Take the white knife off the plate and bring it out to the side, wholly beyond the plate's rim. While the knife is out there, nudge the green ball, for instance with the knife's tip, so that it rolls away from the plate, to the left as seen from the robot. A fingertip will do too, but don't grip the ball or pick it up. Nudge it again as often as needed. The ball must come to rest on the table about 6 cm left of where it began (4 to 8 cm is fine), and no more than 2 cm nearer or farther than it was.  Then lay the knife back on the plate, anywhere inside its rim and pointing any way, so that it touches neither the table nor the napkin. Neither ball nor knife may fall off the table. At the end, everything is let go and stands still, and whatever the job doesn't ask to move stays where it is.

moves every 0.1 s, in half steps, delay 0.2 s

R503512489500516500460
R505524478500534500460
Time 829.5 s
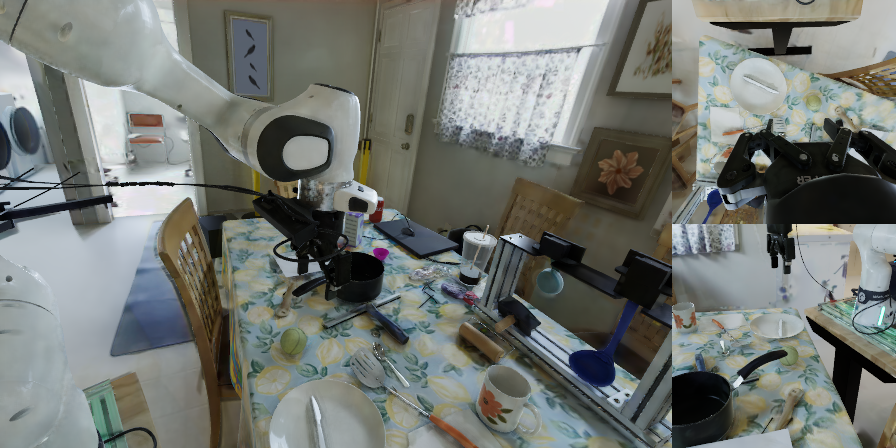C522 R495588381496600501437497578089e409484307

R511548456499566498460
R516566441499590498467
R518578430499606498477
R516582427496612498486
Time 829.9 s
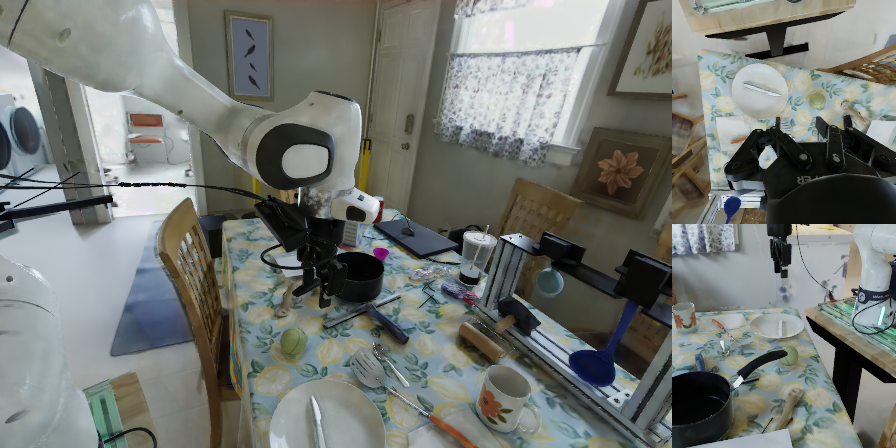C522 R496592377496600501453497588061e409484307

R516584430496616498500
R514584431498616497500
R515584432498618497500
R515586432498618497500
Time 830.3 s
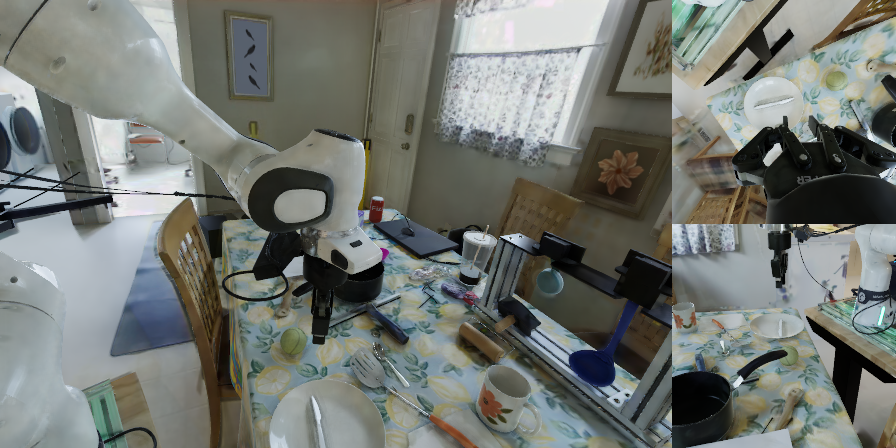C522 R499605365497600501514499599042e410484310

R515588437499618498500
R515590440499618498500
R513592448497614499500
R511592453497612499500
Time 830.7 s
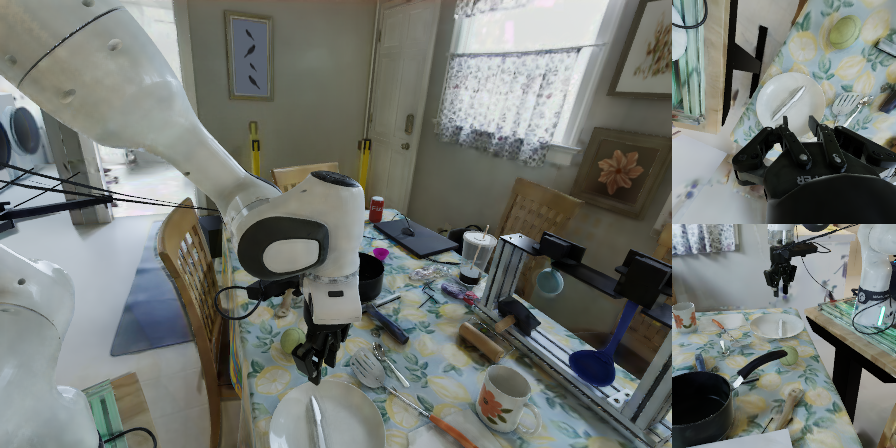C522 R501616355499600501561500579042e413484313

R508580467497592499500
R507566477499574498500
R506542487499546498500
R505522492499526498500
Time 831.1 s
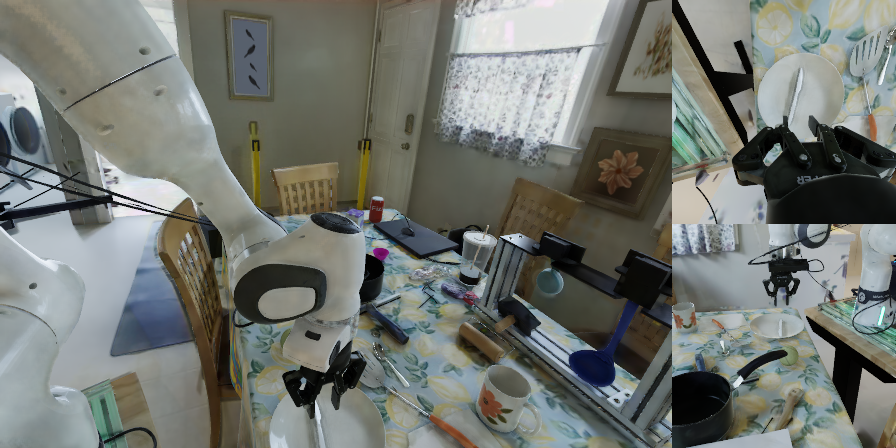C522 R503630348499600500594501534042e422484318

R504506495499512498500
R505500497499506498500
R505498497
R505498497
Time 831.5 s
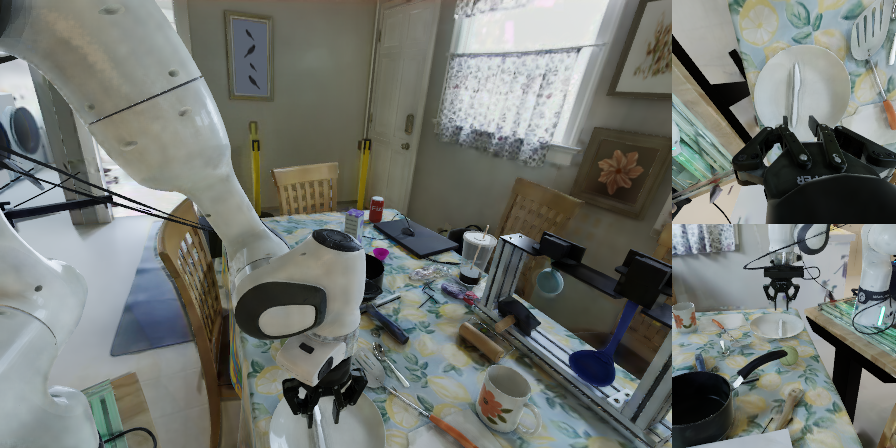C522 R503633348499600500597501524042e426484319

R503498498
R503498498
hold
hold
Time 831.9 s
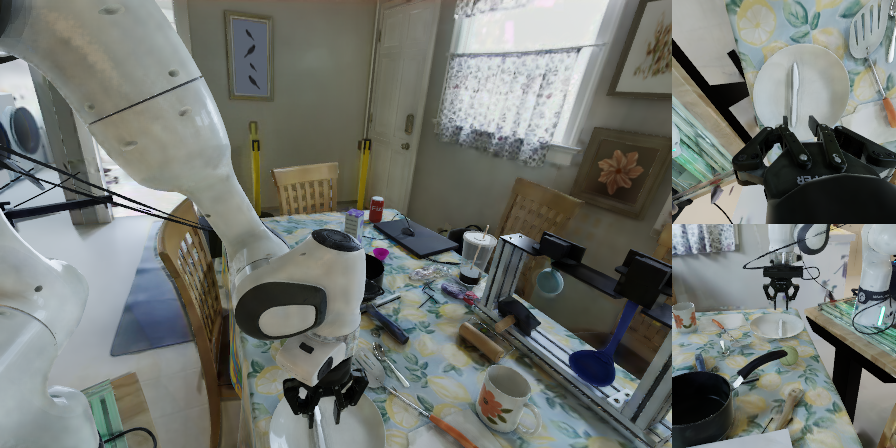C522 R503633347500600500597500523042e426484319

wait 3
R499510503
R499522505
R498546508
R495568508
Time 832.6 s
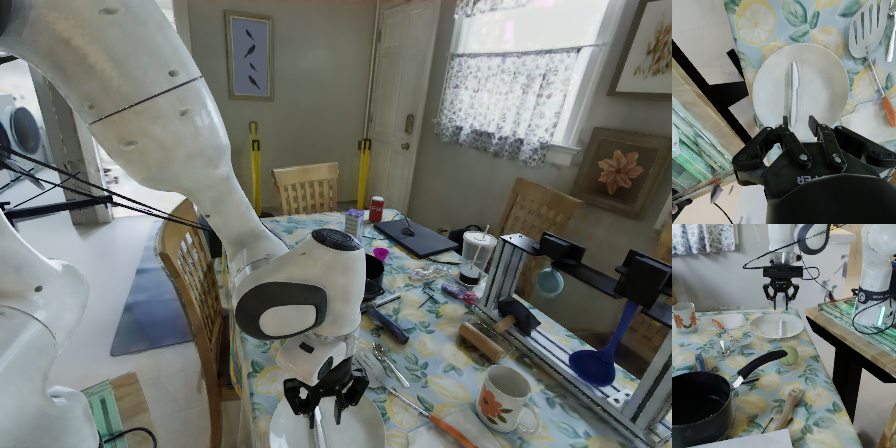C522 R503633347500600500597500523042e427484320

R494584506
R493592504
R494580501
R497566499
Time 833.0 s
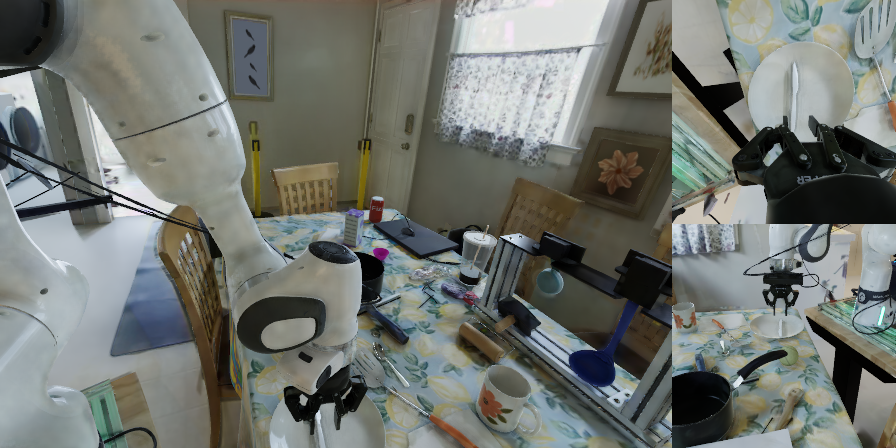C522 R503640349501600500597499523042e434486321

R502546499
R505532497
R507520496
R506512494
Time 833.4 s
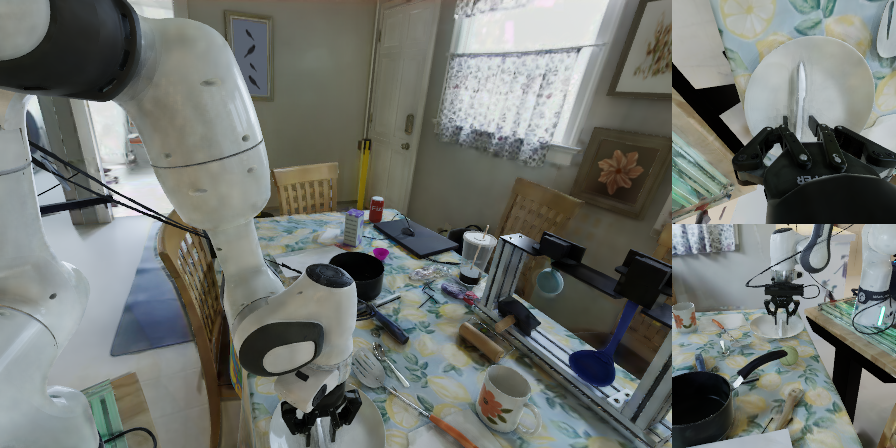C522 R502648349500600500597500523042e443489324

R505508492
R503506493
R503508493
R501506495
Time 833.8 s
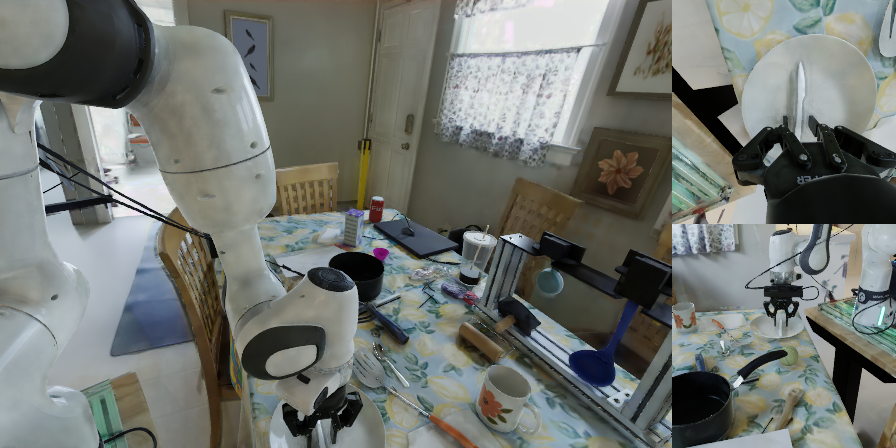C522 R503649349500600500597500523042e445490324

R501506497
R499504503
R499502503
hold
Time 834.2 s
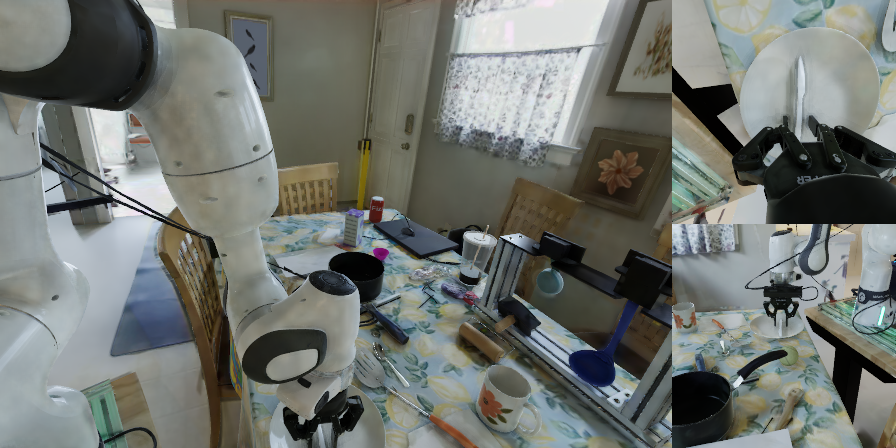C522 R503650348500600500597500522042e446490324

hold
hold
hold
R500498500500502500460
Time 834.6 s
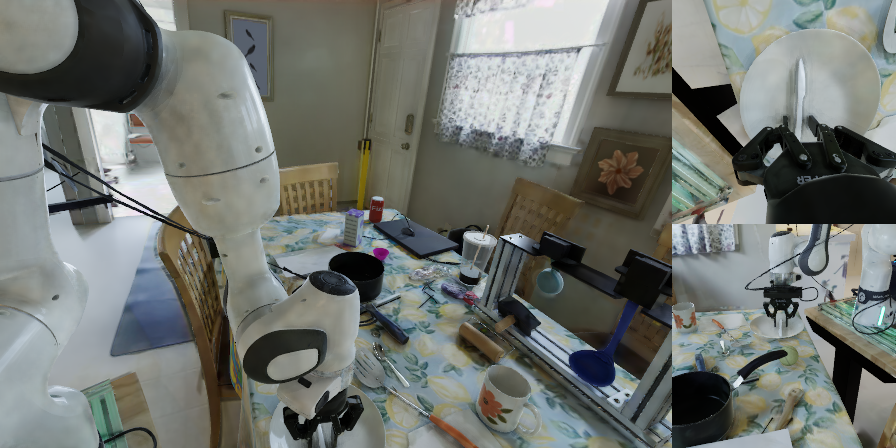C522 R503651349500600500597500523042e447490324

R500498500500502500460
R500498500500502500462
R498498501500500500472
R498498501500500500482
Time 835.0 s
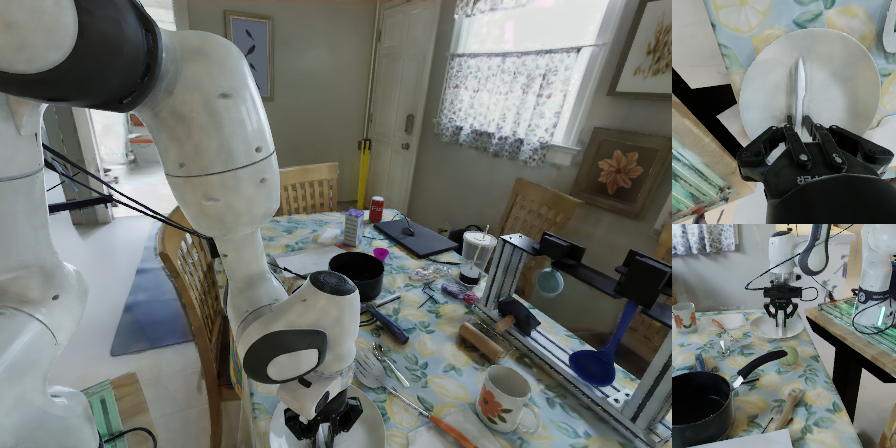C522 R503651348500600500597500523024e447490324

R498498501500500500491
R498498501500500500491
R498498501500500500491
hold
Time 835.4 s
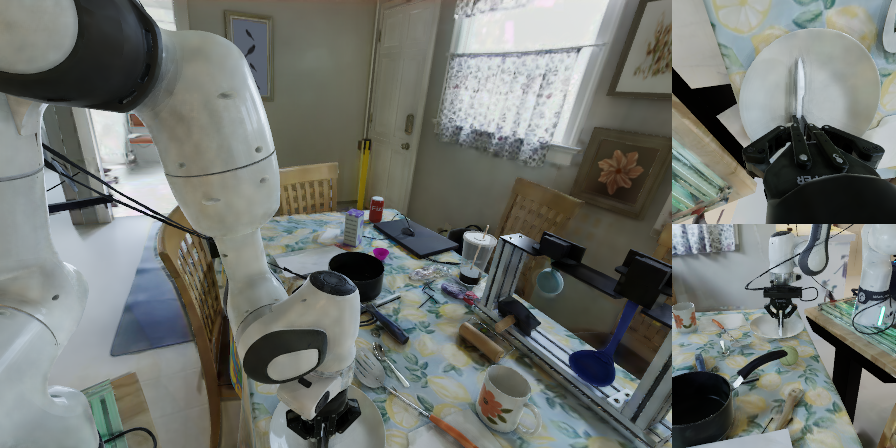C522 R503650349500600500597500523010e446490324

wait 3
R499484503
R499470503
R502444515497486499491
R502424527495470499491
R507424557492446495491
R513432579490430495491
R517456593487418494491
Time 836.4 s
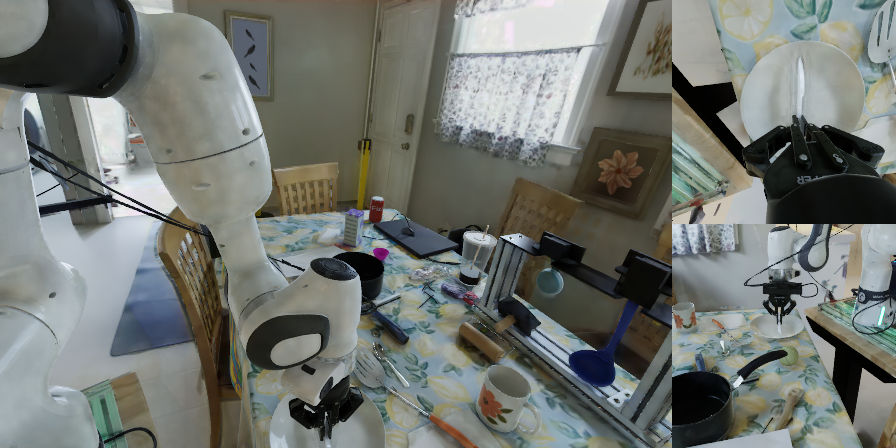C522 R504645352502600499596499529010e442488324

R521478600484414493491
R525498602484412493491
R527514603484410496491
R529530594485422498491
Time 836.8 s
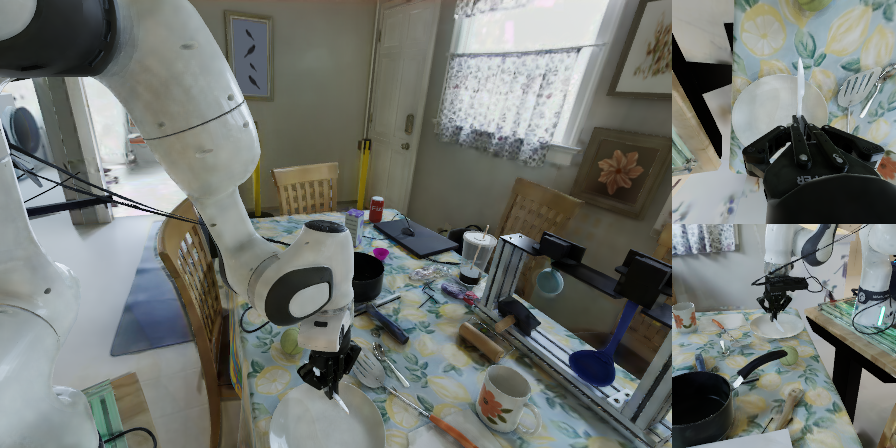C522 R507636369510599496574495567010e437487326

R530542587486434499491
R526546566489456502491
R523544549492472502491
R518534526493484504491
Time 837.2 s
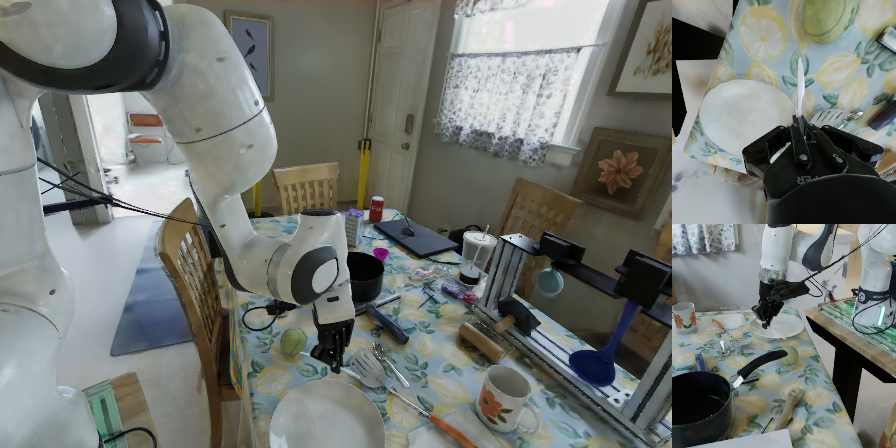C522 R509638381515599495551497586010e442489330

R514524512495490503491
R512516500495492503491
R510512497495494503491
R506510494495494503491
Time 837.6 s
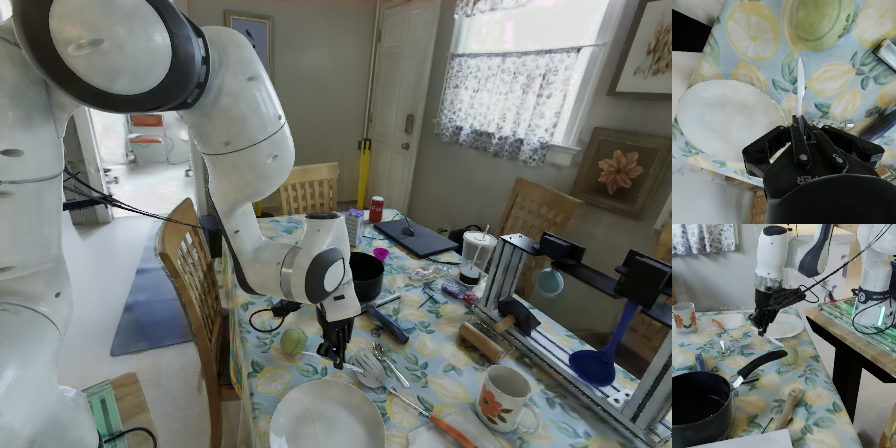C522 R511642387515599495545498589010e447492334

R506510494495494503491
R506508494497494502491
R505506497
R503504498
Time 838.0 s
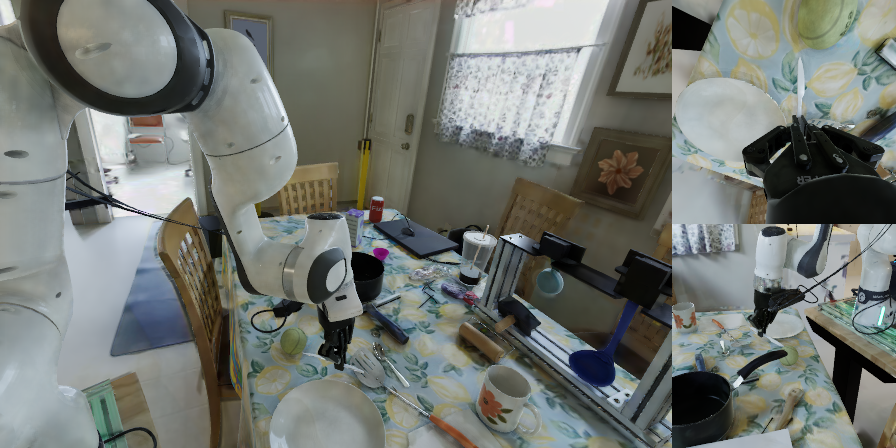C522 R511642386515599494544499590010e448493334

R502502496
R502500496
hold
hold
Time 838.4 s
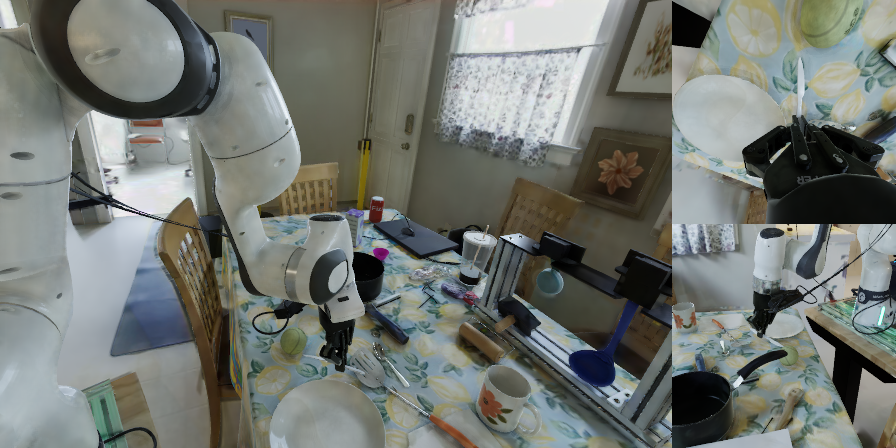C522 R512643386514599493542500591010e449493334

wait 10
R495498508
R493498516
R486498527
R482498536
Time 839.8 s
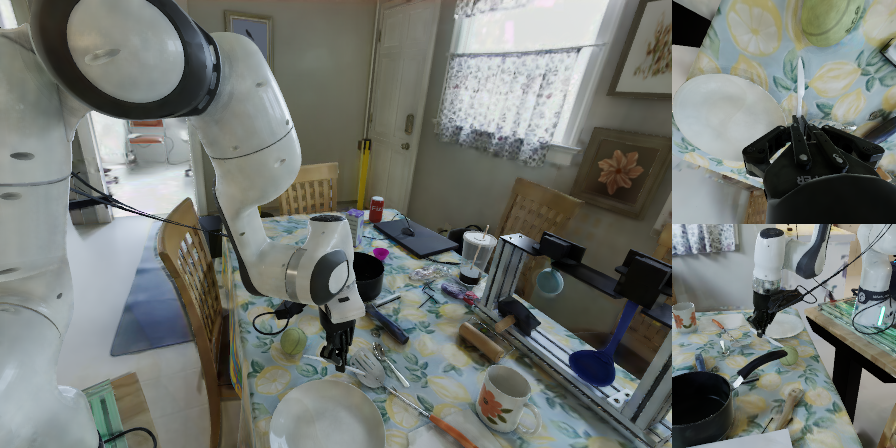C522 R512643386514599493542500591010e449493334

R478500541
R475502543
R472502543
R472504543496506500491
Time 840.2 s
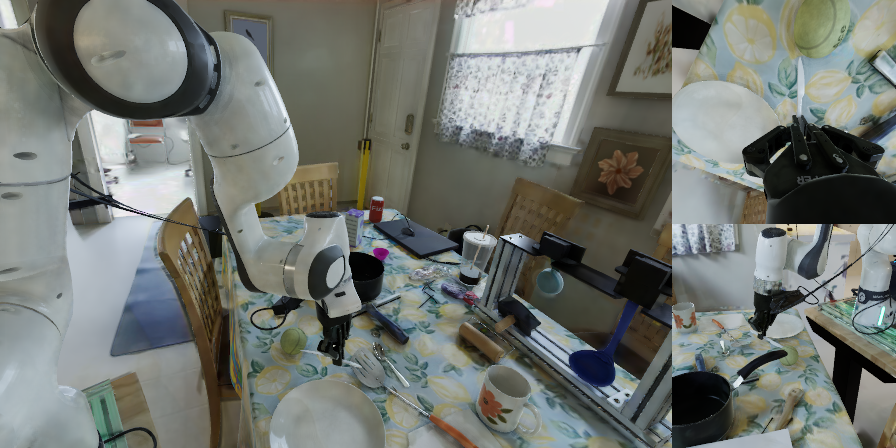C522 R510642391514599495540499592010e449493335

R474506542497506502491
R474508542498506501491
R476508541498506501491
R476510538498506501491
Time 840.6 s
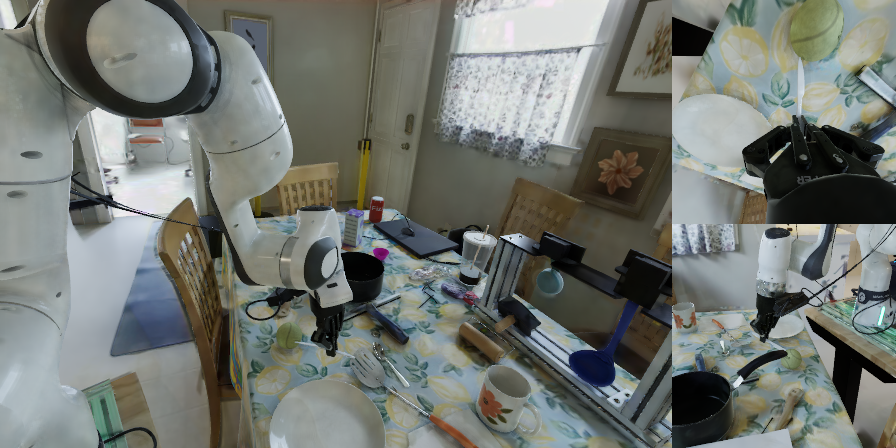C522 R506642397515599494540499592010e447493337

R481510530497506502491
R485510525497506502491
R492510517497506502491
R493510511498506501491
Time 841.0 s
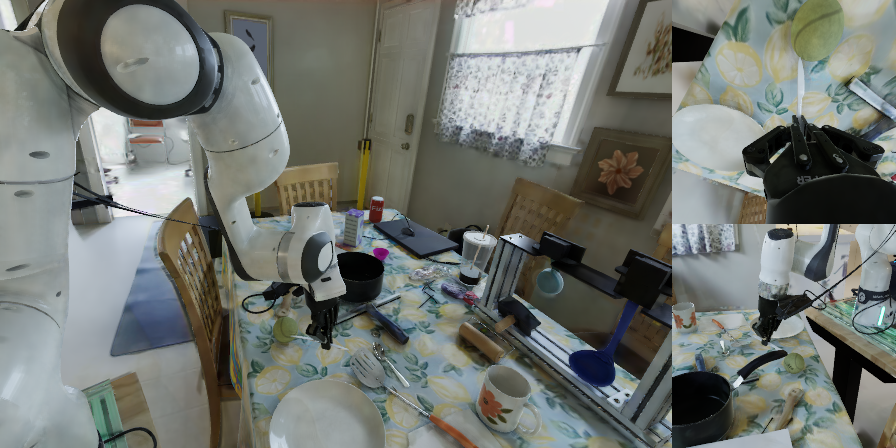C522 R503642401515599494540499592010e447494339

R494510509498506501491
R494510506498506501491
R494510506498506501491
R494508506498506501491
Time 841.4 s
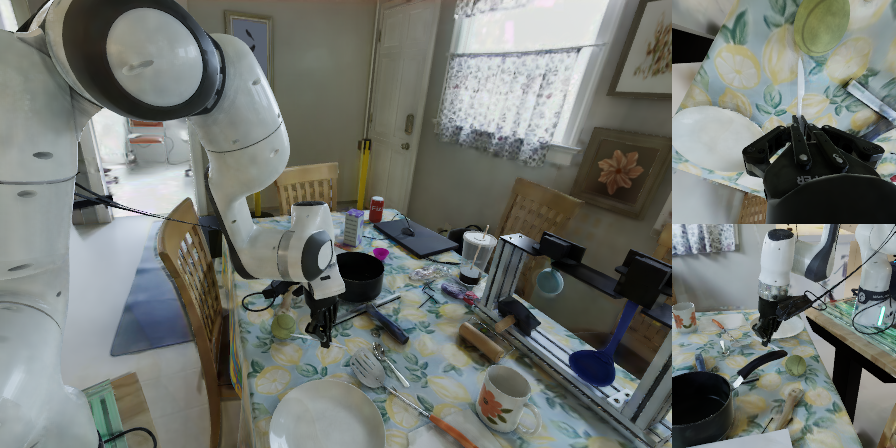C522 R503642402515599494540499592010e447494339

R496508505
R499506503
R503504501
R503502498
